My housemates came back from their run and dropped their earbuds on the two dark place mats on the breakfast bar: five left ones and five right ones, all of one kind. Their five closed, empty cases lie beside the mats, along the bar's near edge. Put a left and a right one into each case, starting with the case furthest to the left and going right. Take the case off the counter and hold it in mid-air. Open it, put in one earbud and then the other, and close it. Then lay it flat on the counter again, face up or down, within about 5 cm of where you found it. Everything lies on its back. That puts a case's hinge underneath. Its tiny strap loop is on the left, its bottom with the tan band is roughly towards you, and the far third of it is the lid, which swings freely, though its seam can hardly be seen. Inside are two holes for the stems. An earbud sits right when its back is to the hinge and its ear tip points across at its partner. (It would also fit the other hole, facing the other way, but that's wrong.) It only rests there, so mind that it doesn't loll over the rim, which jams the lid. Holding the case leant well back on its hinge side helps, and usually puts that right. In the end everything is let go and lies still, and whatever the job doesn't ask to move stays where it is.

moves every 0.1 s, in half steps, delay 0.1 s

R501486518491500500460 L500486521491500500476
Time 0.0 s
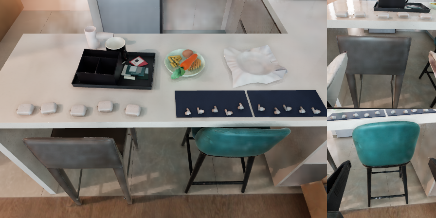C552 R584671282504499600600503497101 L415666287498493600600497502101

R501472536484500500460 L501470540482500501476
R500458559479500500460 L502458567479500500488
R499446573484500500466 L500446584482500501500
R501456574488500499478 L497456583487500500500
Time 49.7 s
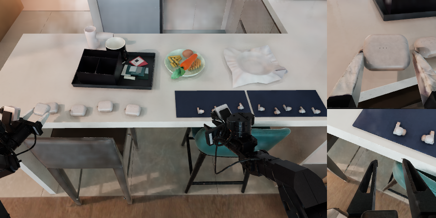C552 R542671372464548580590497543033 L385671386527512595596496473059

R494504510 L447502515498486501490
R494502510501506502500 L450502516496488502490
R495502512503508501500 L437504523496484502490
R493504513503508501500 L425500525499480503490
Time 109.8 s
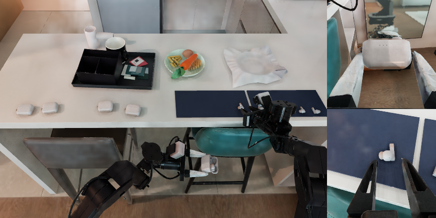C552 R583679396473542586596500530033 L539679335599494489489499401059

hold
R503496501
R503496501
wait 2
R497506511
R494512519
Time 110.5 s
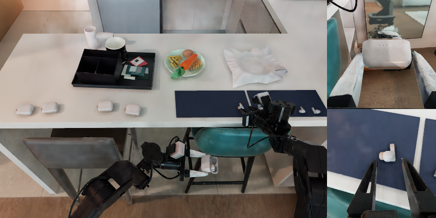C552 R583679396473542587596500529033 L539679335599494489489499401059

R492518523
R490518519
R493512513
R495512507
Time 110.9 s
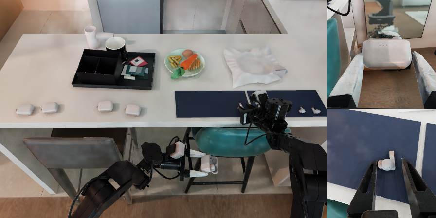C552 R582680400474541587596500529033 L539679335599494489489499401059

R498514508500498500500
R496516509
R496518509
R495512507
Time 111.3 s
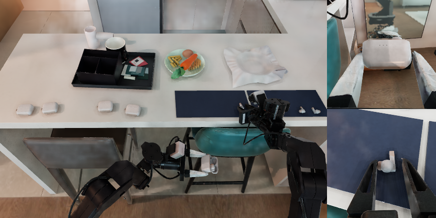C552 R582683402474542587596500529033 L539679335599494489489499401059

R495506503500498500466
R496502502500500500466
R498502501500500500477
R497500499500498500477
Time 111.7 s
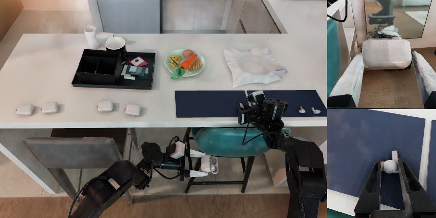C552 R581684402473542587596500529023 L539679335599494489489499401059

R497502499500498500477
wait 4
R502474499498492496490
R504446500496484493490
R502432487494476489490
R496424472496472488490
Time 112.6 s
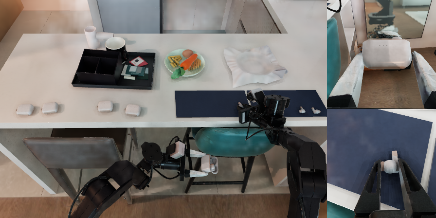C552 R580681401467546582592498539023 L539679335599494489489499401059

R481448453494472489490
R472472440493474490490
R473488446492480493490
R473492442492480493490
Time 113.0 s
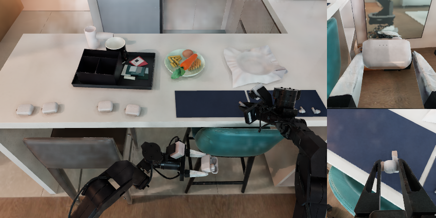C552 R576672393455552573583493556023 L539679335599494489489499401059

R471490434493476492490
R476488443494480494490
R478486442493480492490
R471490434493476490490
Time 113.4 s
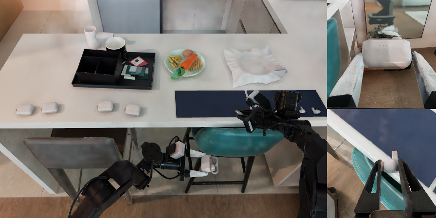C552 R571671381448558562573492568023 L539679335599494489489499401059

R476492443492480493490
R476488443494480494490
R474490435493476492490
R474488444493480492490
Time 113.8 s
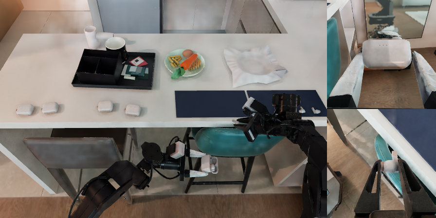C552 R566671370443564550560491579023 L539679335599494489489499401059

R474488444493480492490
R472490436493476492490
R477488444494480494490
R476488443493480492490
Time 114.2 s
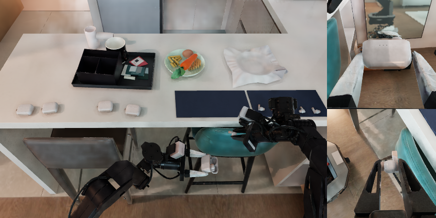C552 R561670358439570537547493588023 L539679335599494489489499401059

R474490435493476490490
R477490444493480492490
R476494452495482491490
R475498454495480491490
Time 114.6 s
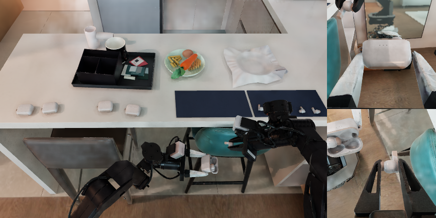C552 R556669347439575525532496594023 L539679335599494489489499401059

R474500455494480494490
R484498470497488495490
R486504483497490495490
R483510489497490495490
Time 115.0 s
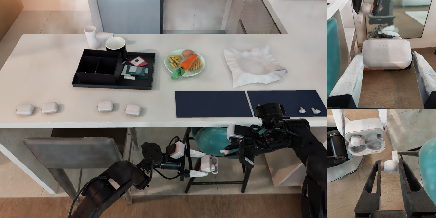C552 R552669340440578516521497598023 L539679335599494489489499401059

R483512493498492496490
R487512493496492497490
R490512494496494497490
R490512494498494496490
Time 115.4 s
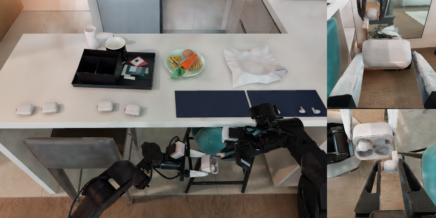C552 R549671338440579511516498599023 L539679335599494489489499401059

R488510495498494496490
R490510494498494496490
R494508497
R498504496
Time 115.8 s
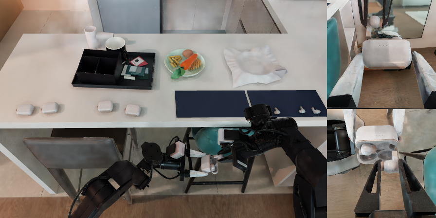C552 R547673337441581508512499599023 L539679335599494489489499401059

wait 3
R495506498497500499490
R489512497
R487512498
R489510501
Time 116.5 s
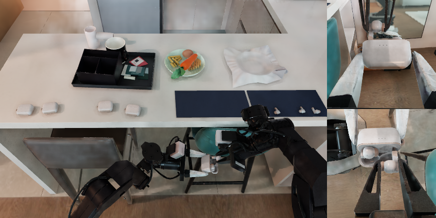C552 R545674337442581507511500599023 L539679335599494489489499401059

R492510507
R495514507
R498510505
R494506501
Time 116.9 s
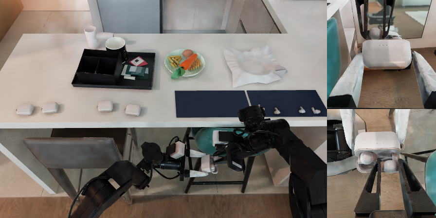C552 R544676338441581507511500599023 L539679335599494489489498401059

R488506499
R486508499
R491506500
R496502500
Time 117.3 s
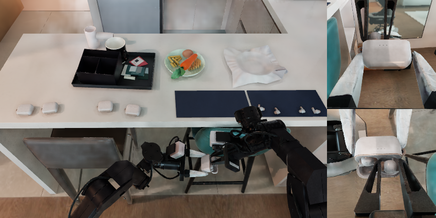C552 R542677338442581507512500599023 L539679335599494490489498401059

hold
hold
hold
hold
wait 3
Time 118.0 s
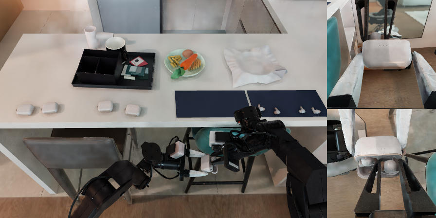C552 R542677338442581507512500599023 L539679335599494490490498401059

R499500498498500501514
R499500498498500501505
hold
hold
hold
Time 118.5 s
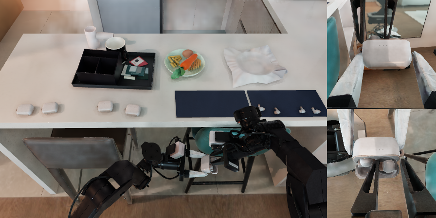C552 R542677338442581507512500599028 L539679335599495489489498401059

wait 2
R507496501
R517492502
R528486501
R537482501 L497502504
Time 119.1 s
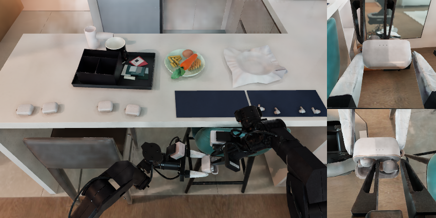C552 R543676337441581505511501599028 L539678335599494489489499401059

R536498499504502512500 L497506504
R532516496505500522500 L498508501
R533536489503502526472 L498508501
R530544488504504528472 L498506501
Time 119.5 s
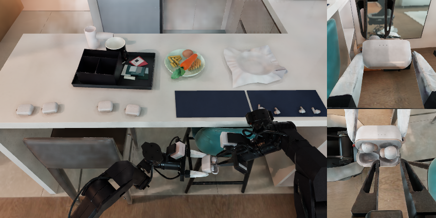C552 R547677336431573505509501600021 L539679335599494489489498401059

R514548488502504520486 L497496499
R492544486499502514500 L500492500
R482522492501500506500
R485506497 L499506503
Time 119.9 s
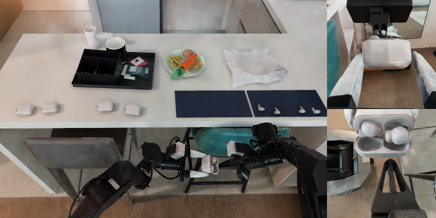C552 R547685334422562506510502600000 L539678334599494488488499401059

R496486505 L499506503
R507474505 L500506500
R511466508
R511464508506502499500
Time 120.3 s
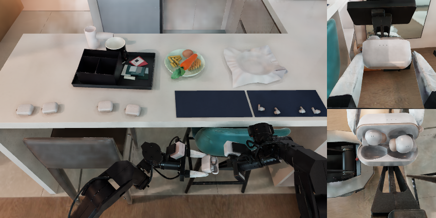C552 R546684334422563505509504599000 L539678334599494489488499401059

R500464504506502499500
R495466503
R490468503
R486470503
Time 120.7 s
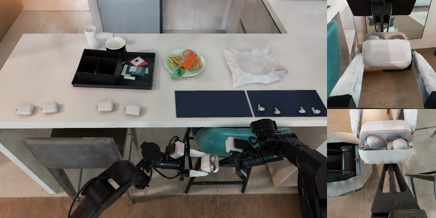C552 R546679335423563507511503599000 L538677335599493489489500401059

R482476501 L503504496
R479480500504496503500 L504504495
R490478499504496503500 L505504493
R501474497505498504500 L506500490
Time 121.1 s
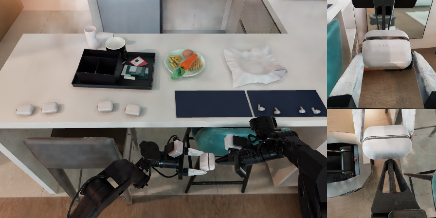C552 R544676335423563507511502599000 L538679336599494490490499401059

R519470501 L507494492
R524462503 L503492496
R519472506 L499494503
R512486505 L497496504
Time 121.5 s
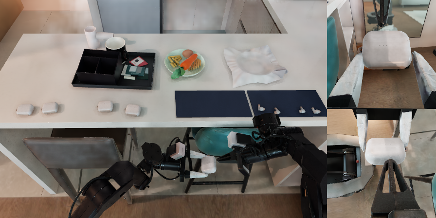C552 R545671334422562507510502599000 L539679334599495488488498401059

R506494503 L497498504
R506496503
R506496503
R506496503
R505496502
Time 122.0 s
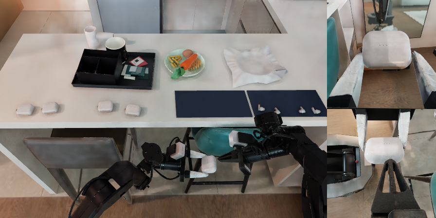C552 R546670334422562507510502599000 L539679334599494488488498401059

R503496501
hold
hold
hold
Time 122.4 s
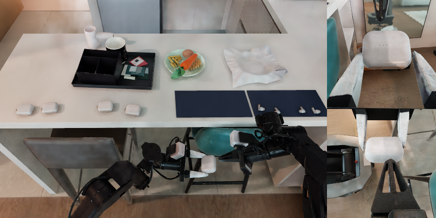C552 R546670334422562508511501599000 L539679335599494489489499401059

hold
R515498515498506501534 L475498516498488501490
R527498529499514503534 L450496534498478501490
R522500524500512500523 L456496528498482501490
R525504521500510500506 L454498525499482503490
R530502522499512503500 L445502525497478504490
